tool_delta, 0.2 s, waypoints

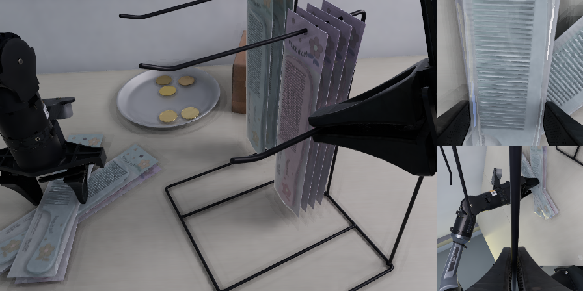R 71 167 191, -77 46 44, 27 86 -43, 4. L -247 423 346, 0 100 -3, 100 0 2, 60. Camera 450, -3 69 72, 100 4 0

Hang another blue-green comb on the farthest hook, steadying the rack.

R499501500499500500496 L496498482500501500494
